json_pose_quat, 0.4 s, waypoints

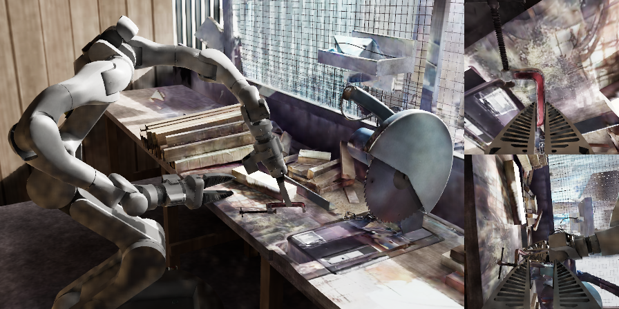R 330 -213 167, 91 41 -10, 13 -4 99, 44. L 535 -164 74, 35 -3 -94, 10 99 1, 15. Camera 116 -1760 842, 13 93 -34, 99 -14 0
{"right": {"position": [0.330, -0.213, 0.167], "rotation": [0.336, 0.431, 0.604, 0.580], "gripper": 0.044}, "left": {"position": [0.535, -0.164, 0.074], "rotation": [0.179, 0.050, 0.983, -0.006], "gripper": 0.015}}

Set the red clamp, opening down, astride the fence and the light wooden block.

{"right": {"rotation": [0.337, 0.431, 0.604, 0.579], "gripper": 0.046}, "left": {"position": [0.516, -0.127, 0.077], "rotation": [0.175, -0.172, 0.969, 0.028], "gripper": 0.000}}
